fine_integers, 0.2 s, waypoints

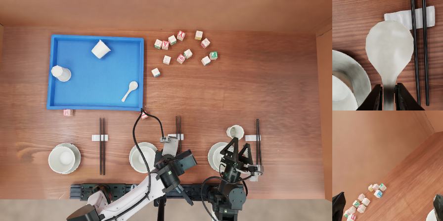R 234 -309 201, 94 -33 1, -25 -73 -63, 91. L 180 -35 89, 18 -2 -98, -13 -99 0, 13. Camera 296 -4 940, 8 -3 -100, 2 -100 3
23435,-30910,20091,-17900,10054,-20382,9100,18018,-3468,8944,31151,-1994,2810,1322

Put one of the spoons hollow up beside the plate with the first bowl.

23430,-30921,20093,-17877,10057,-20405,9100,15275,-2721,6339,31761,-399,2859,0
